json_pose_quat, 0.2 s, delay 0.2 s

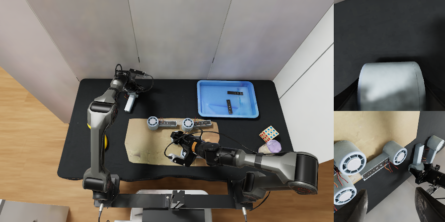R 191 -15 185, 53 48 -70, 11 78 62, 52. L 526 232 31, 24 -6 -97, -27 -96 -1, 56. Camera -110 30 1013, 46 1 -89, 2 -100 0
{"right": {"position": [0.191, -0.015, 0.185], "rotation": [0.244, 0.139, 0.911, 0.302], "gripper": 0.052}, "left": {"position": [0.526, 0.232, 0.031], "rotation": [0.014, 0.983, -0.136, 0.125], "gripper": 0.056}}

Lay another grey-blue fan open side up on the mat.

{"right": {"rotation": [0.244, 0.140, 0.911, 0.303]}, "left": {"position": [0.517, 0.221, 0.067], "rotation": [0.027, 0.987, -0.110, 0.115], "gripper": 0.015}}
